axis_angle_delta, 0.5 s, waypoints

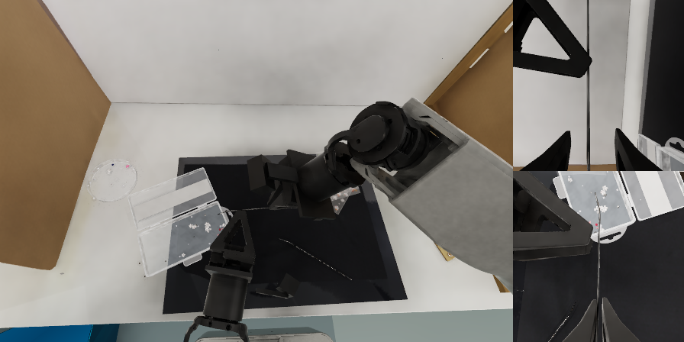R 438 23 115, -4 49 -87, 100 9 0, 5. L 414 81 99, 98 -19 -2, -2 -1 -100, 34. Camera 297 84 508, 46 -7 -88, -3 -100 6

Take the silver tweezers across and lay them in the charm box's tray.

right position: 0.2 0.1 0.0; rotation: 0.61 0.45 -0.65 0.5; gripper: 0.0
left position: 1.0 -0.6 0.2; rotation: -0.02 -0.21 -0.98 0.4; gripper: 3.6
